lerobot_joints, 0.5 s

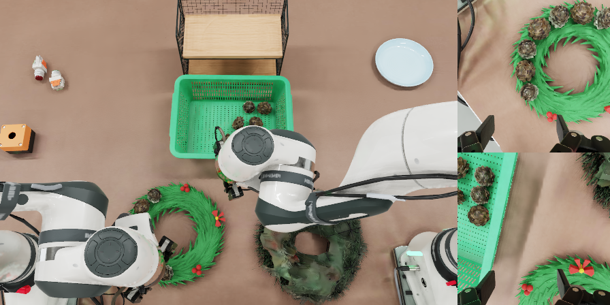R joints 70 12 0 -129 -11 154 153, 202 34 139, 13 18 -98, -94 -28 -18, 77. L joints -81 -26 -16 -163 -10 136 -145, -36 182 170, 0 0 -100, 84 -54 0, 78. Camera -83 5 1051, 36 1 -93, -1 -100 -2
{"right_j1.pos": 69.8, "right_j2.pos": 12.3, "right_j3.pos": -0.1, "right_j4.pos": -129.5, "right_j5.pos": -11.0, "right_j6.pos": 154.3, "right_j7.pos": 153.2, "right_grip.pos": 87, "left_j1.pos": -81.0, "left_j2.pos": -26.3, "left_j3.pos": -16.0, "left_j4.pos": -162.6, "left_j5.pos": -10.0, "left_j6.pos": 136.3, "left_j7.pos": -144.9, "left_grip.pos": 88}

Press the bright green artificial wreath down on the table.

{"right_j1.pos": 74.0, "right_j2.pos": 17.0, "right_j3.pos": 3.0, "right_j4.pos": -128.6, "right_j5.pos": 6.6, "right_j6.pos": 163.9, "right_j7.pos": 148.4, "right_grip.pos": 91, "left_j1.pos": -79.0, "left_j2.pos": -22.8, "left_j3.pos": -18.5, "left_j4.pos": -164.3, "left_j5.pos": -10.7, "left_j6.pos": 141.4, "left_j7.pos": -142.2, "left_grip.pos": 88}
